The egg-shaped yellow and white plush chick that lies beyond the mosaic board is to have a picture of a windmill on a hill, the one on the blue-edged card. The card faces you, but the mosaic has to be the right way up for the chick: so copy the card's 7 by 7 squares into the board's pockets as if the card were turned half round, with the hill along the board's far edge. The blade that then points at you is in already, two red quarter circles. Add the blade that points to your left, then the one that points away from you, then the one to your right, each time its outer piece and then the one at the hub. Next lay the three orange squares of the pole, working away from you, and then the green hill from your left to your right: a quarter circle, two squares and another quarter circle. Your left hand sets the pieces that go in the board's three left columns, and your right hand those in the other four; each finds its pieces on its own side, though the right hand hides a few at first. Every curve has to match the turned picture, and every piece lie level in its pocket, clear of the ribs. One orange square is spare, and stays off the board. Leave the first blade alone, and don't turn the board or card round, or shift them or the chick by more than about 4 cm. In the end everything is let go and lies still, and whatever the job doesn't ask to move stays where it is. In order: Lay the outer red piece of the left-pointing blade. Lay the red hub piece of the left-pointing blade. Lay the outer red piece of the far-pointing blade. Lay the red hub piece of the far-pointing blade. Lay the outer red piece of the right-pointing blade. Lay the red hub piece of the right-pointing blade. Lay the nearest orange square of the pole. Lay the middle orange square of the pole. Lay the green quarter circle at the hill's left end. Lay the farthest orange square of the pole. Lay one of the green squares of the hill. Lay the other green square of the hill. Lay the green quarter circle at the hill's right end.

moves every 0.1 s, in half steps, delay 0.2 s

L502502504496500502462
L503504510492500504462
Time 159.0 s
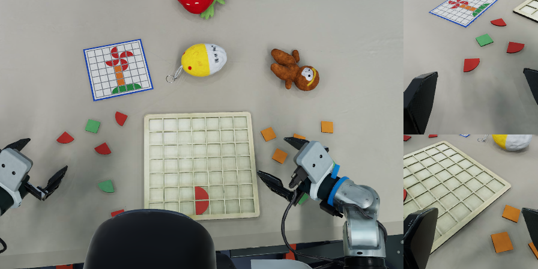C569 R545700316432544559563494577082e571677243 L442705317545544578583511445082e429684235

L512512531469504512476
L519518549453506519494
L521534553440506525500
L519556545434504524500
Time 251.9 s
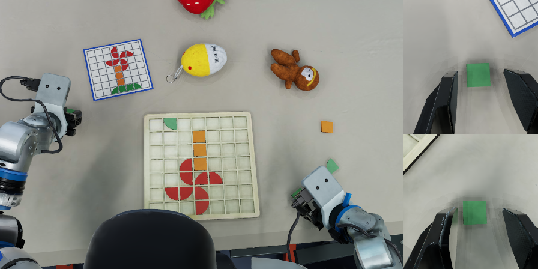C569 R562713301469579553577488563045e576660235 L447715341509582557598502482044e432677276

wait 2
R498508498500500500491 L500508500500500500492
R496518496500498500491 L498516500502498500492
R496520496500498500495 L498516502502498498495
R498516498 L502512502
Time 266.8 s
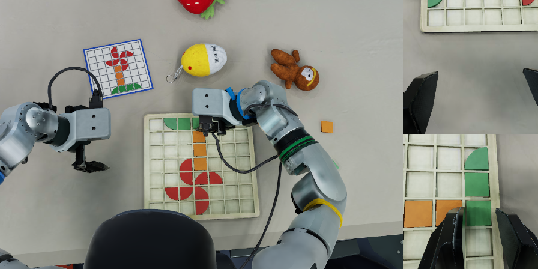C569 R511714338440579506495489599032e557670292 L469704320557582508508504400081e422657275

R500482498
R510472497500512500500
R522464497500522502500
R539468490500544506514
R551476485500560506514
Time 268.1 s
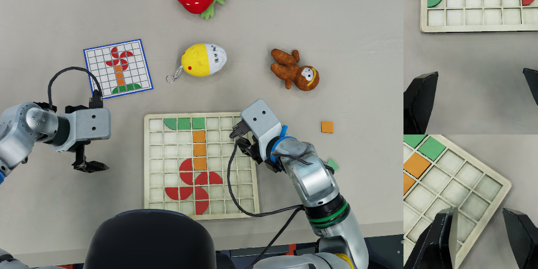C569 R537709330469577556581491558045e566681269 L469704320557582508508504400081e422657275

R567498480500558498500
R555500477500554500500
R547504477500554504500
R552504475500556504500
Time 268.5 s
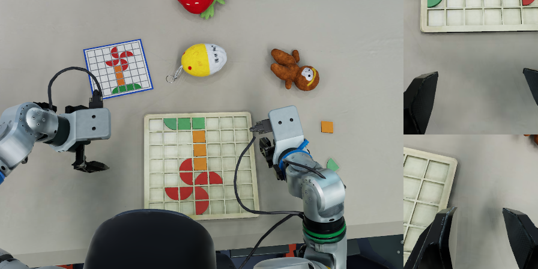C569 R550708328496575567597488520045e560688265 L469704320557582508508504400081e422657275

R562504474500566502500
R568506472500572502500
R580512471502584500500e485510477
R588518469504594498500e485508483
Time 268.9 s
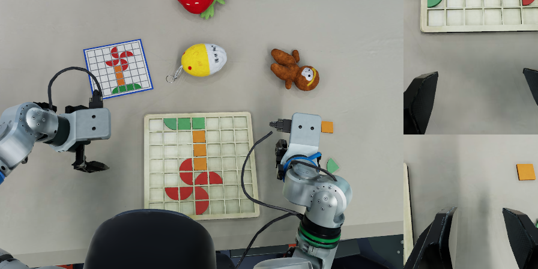C569 R560708324521574564598489481045e554692263 L469704320557582508508504400081e422657275

R584524471502592496500
R576526474502584496500
R553520483500556494500
R535516488500534494500
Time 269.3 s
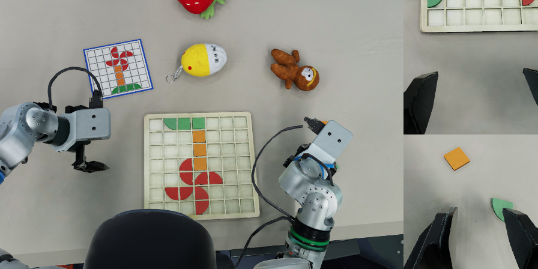C569 R574711319551573546573491433045e550694261 L469704320557582508508504400081e422657275

R514506495500512496500
Re490502503
R496500504e490502505
R498498502
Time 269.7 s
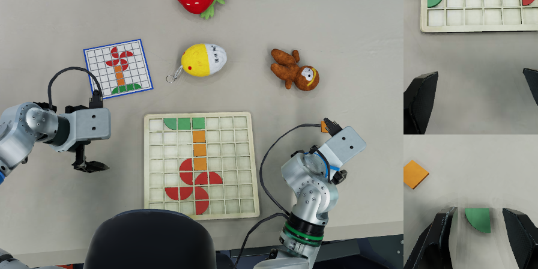C569 R581714317561572533557490418045e548694263 L469704320557582508508504400081e422657275

R498496504
R494496504
R496498504
R496500502
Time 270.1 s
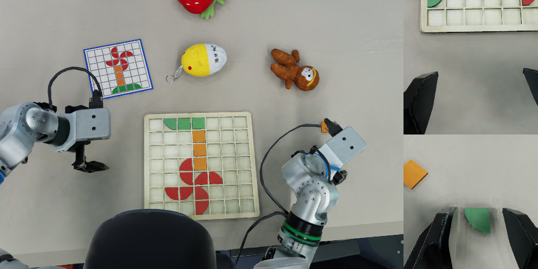C569 R581714317561572533556490418045e546695263 L469704320557582508508504400081e422657275

hold
hold
hold
hold
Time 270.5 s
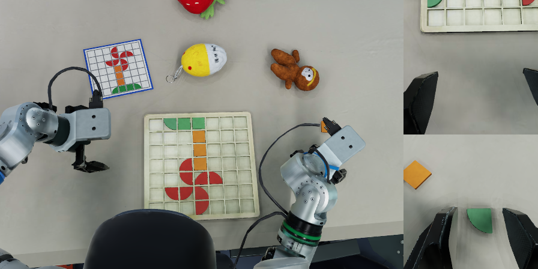C569 R581714317561571534557490419045e546695263 L469704320557582508508504400081e422657275

R502508500498498500491
R502516500498496500491
R502516498498498500495
R504512498
R504506500
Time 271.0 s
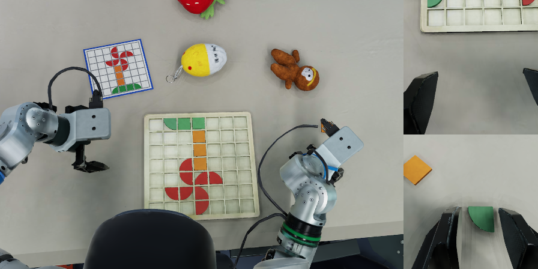C569 R580715317560572535559489420037e546695262 L469704320557582508508504400081e422657275

R504504500
R504502498
R504502498
R502502498500500500491
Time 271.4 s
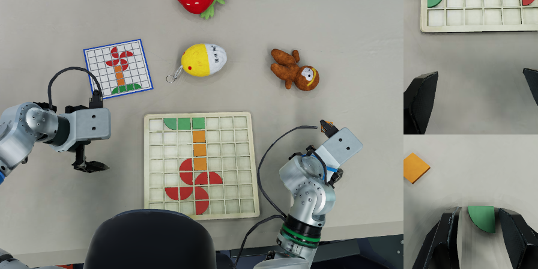C569 R580716317561572535559489420037e546695262 L469704320557582508508504400081e422657275

R502504498500500500491e490502503
R502502498500500500487e488502505
R500504498500500502490
R498504500500498502495
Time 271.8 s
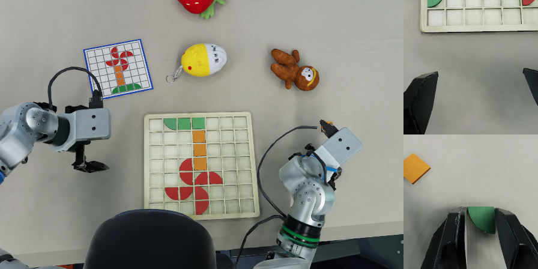C569 R581716317561571535559489420027e546695262 L469704320557582508508504400081e422657275

R496504502
R496492502
R496480502
R486462503500486500506
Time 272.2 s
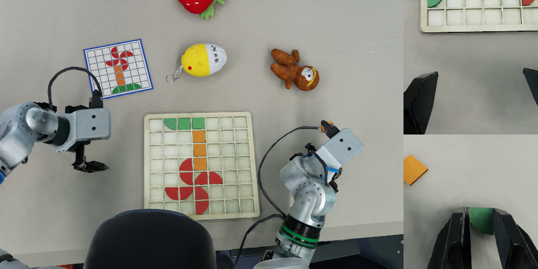C569 R581716317561571535559489420023e545695262 L469704320557582508508504400081e422657275

R477446509502474500500
R455456517502448498500
R440468525504428498500
R424482528502410498500
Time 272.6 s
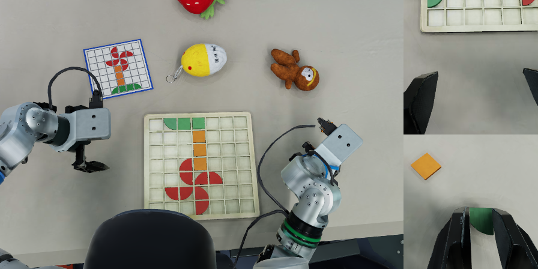C569 R578711318556573540568489427023e546695264 L469704320557582508508504400081e422657275

R410488533502398500500
R404494532502396500500e592456467
R408496529502400500500e602436472
R408496531502402500500
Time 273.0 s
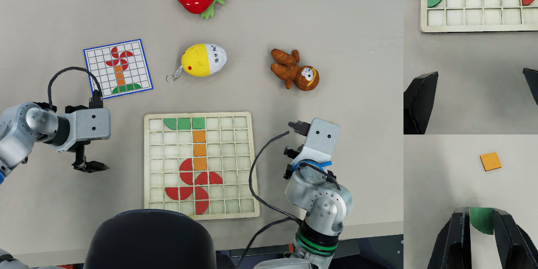C569 R565709322526572564596489473023e555691260 L469704320557582508508504400081e422657275

R404496534504400504500
R406498534502398502500
R408496537504394500500
R406496538504388500500
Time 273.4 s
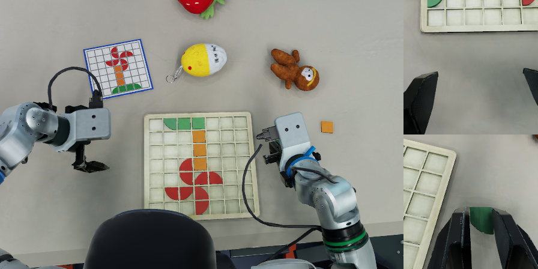C569 R548709327482573566593490536023e570679260 L469704320557582508508504400081e422657275

R408500535504386498500
R414504531504390496500
R424510528502396494500
R443518521502416494500
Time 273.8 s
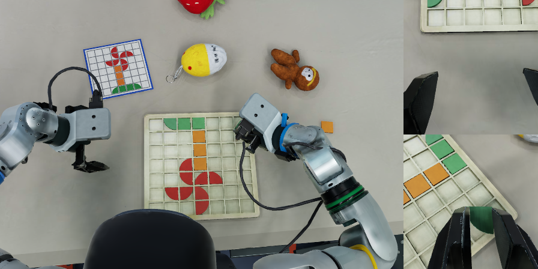C569 R529707334441571540548491587023e572670274 L469704320557582508508504400081e422657275

R465520520504436494500
R487518515504464496500
R499514516506482498500
R505506514506496498500
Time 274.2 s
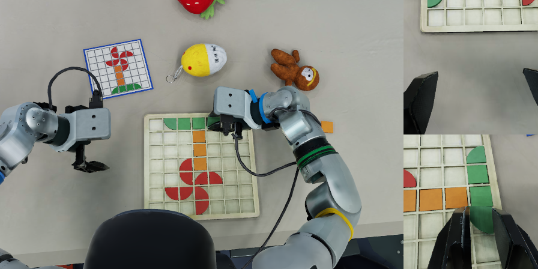C569 R516711336430571506500492600023e561671288 L469704320557582508508504400081e422657275

R501496516508500500500
R501488516508500502500
R499484516508500502500
R499484516506502502500
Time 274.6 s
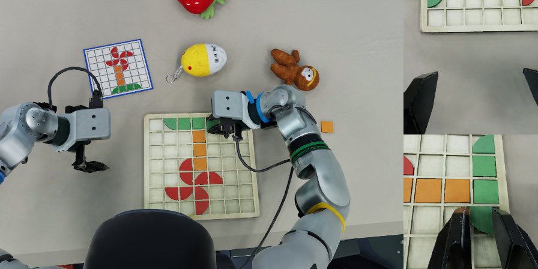C569 R517715336431572502494492600023e558671290 L469704320557582508508504400081e422657275

R499484516506502502500
R499484516506502502500
R499484516506502502500
R497486514506502502500
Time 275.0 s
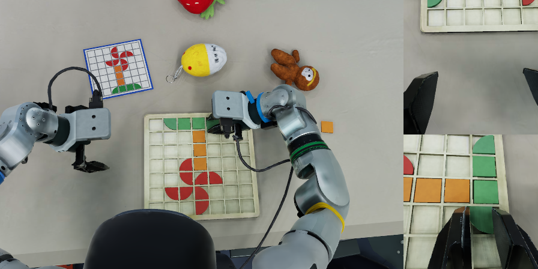C569 R517715336431572502494492599023e558671291 L469704320557582508508504400081e422657275

R497488510
R498494506
R498496504
hold
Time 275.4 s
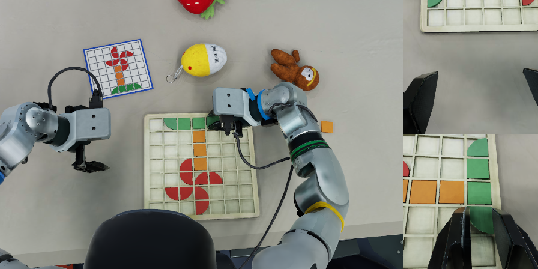C569 R517714338430571503494490599023e557671291 L469704320557582508508504400081e422657275

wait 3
R500502500
R498504500500502500500
R498506500
R500506498
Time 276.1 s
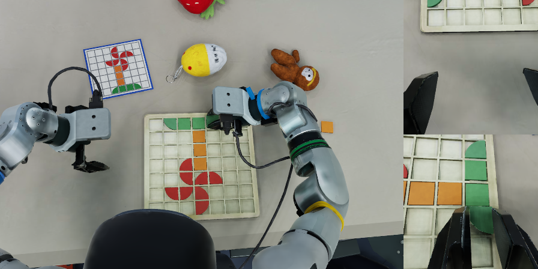C569 R516713338430571504495489599023e557671291 L469704320557582508508504400081e422657275

R500506496
R502504496
R502506496
R502506494
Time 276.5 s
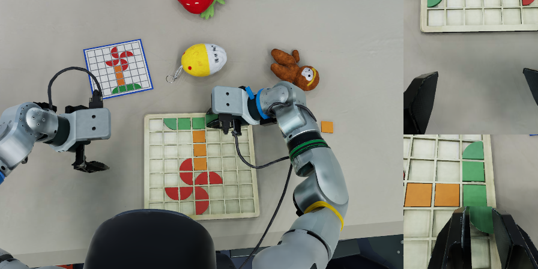C569 R516713338430571505495488599023e557671291 L469704320557582508508504400081e422657275

R502504496
hold
hold
hold
hold
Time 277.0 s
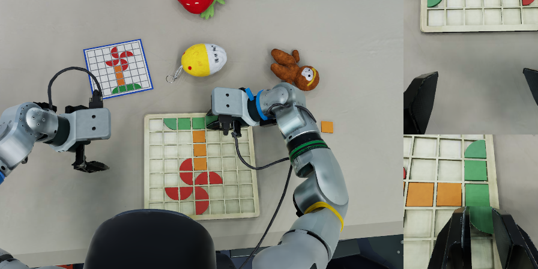C569 R516714338430571505495489599023e557671291 L469704320557582508508504400081e422657275

R504500500
R504500500
R504502500
hold
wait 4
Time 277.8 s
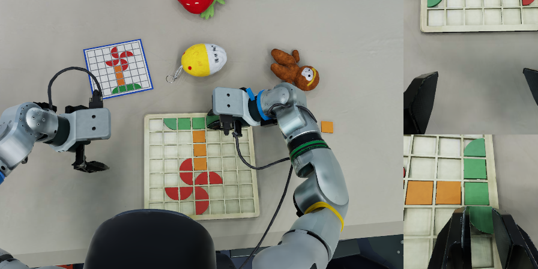C569 R517714338430571505496489599023e557671291 L469704320557582508508504400081e422657275

hold
hold
R500502498500496500500
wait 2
R494498500
R494498500
R496498502
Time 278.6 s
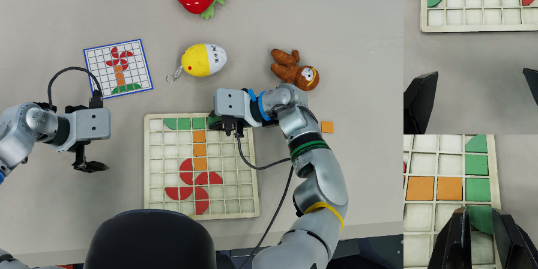C569 R517715338430571504495489599023e557671291 L469704320557582508508504400081e422657275

hold
hold
hold
hold
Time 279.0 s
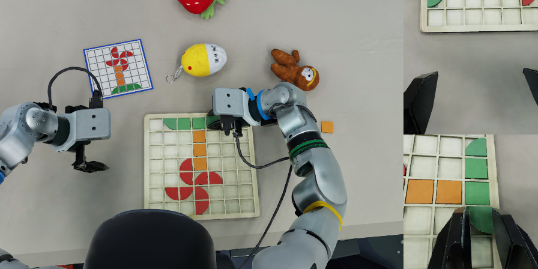C569 R517714338430571504494489599023e557671291 L469704320557582508508504400081e422657275

hold
R500500500500500500514
R500500500500500500509
hold
hold
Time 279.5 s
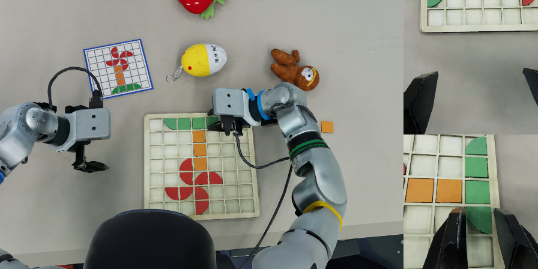C569 R517714338430571504494489599030e557671291 L469704320557582508508504400081e422657275

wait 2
R500482500
R500466500
R506444496
R510430497
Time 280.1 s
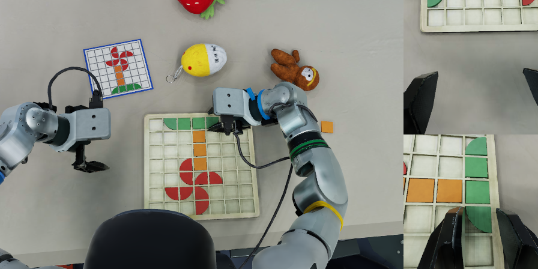C569 R517713338431572503494489599032e558671291 L469704320557582508508504400081e422657275

R523444489500502504540
R533464482500502504540
R570482466500504504536
R601490452500504504517
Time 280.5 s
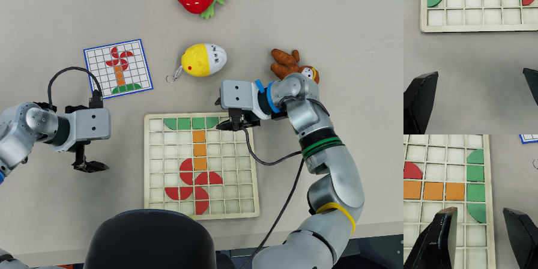C569 R521704337432573504493489599055e563667289 L469704320557582508508504400081e422657275

R621488445502502504506
R625486445504502506500
R613486455504504504500
R596488464504504504500e520478475
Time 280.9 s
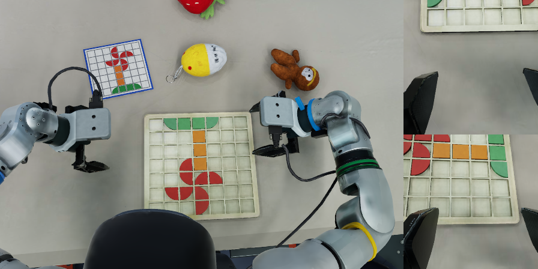C569 R540704328432573504495491599081e571664280 L469704320557582508508504400081e422657275

R561490478e511480491
R539498484
R517500491
R512498497
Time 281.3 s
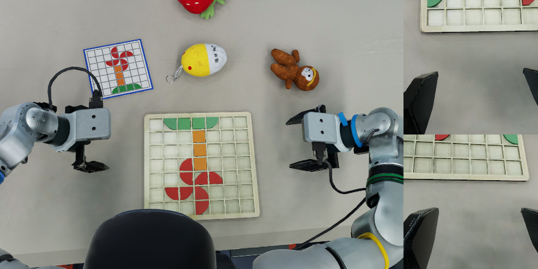C569 R554703322431572505496489599081e575661276 L469704320557582508508504400081e422657275

R508498498
R508498498
R506498500
R506498500
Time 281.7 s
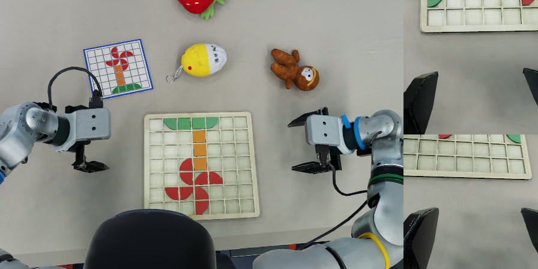C569 R555703321431572505495489599081e575661276 L469704320557582508508504400081e422657275

R506498498
R504500498
hold
hold
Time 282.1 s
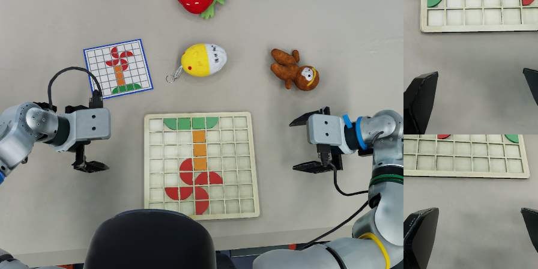C569 R556702321430572506497489599081e575661276 L469704320557582508508504400081e422657275

hold
hold
hold
hold
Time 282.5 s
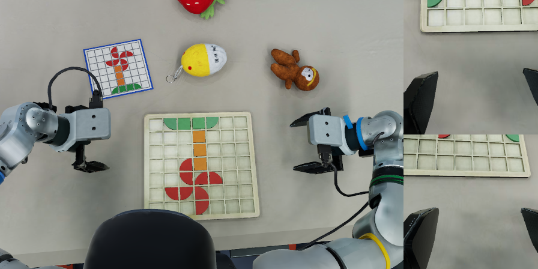C569 R556703321431572506497489599081e575661275 L469704320557582508508504400081e422657275

hold
hold
hold
hold
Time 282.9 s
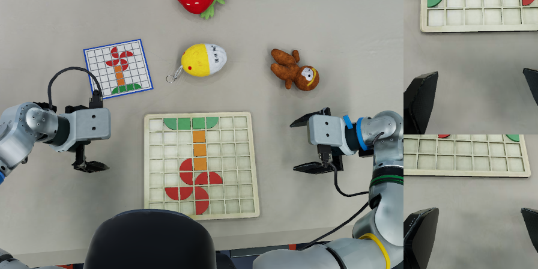C569 R556703321431572506497489599081e575661275 L469704320557582508508504400081e422657275

hold
hold
hold
hold
